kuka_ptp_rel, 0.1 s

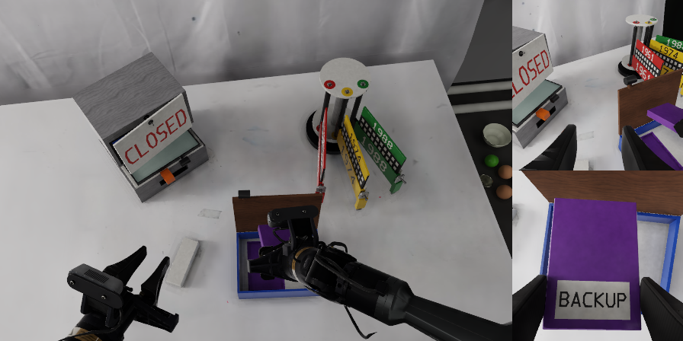R joints 53 85 -58 -15 46 60, 242 -54 160, 41 19 -89, 5 -98 -19, 68. L joints -32 38 -33 4 21 -5, 216 157 297, 81 -48 -34, -51 -86 -2, 33. Camera 3 7 944, 47 -3 -88, -11 -99 -2

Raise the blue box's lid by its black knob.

R: PTP_REL {A1 1.82, A2 3.26, A3 -1.08, A4 -2.22, A5 0.06, A6 3.72}
R: GRIP(27.2)
L: PTP_REL {A1 -0.08, A2 0.29, A3 -0.38, A4 -0.37, A5 0.37, A6 0.33}
L: GRIP(34.0)
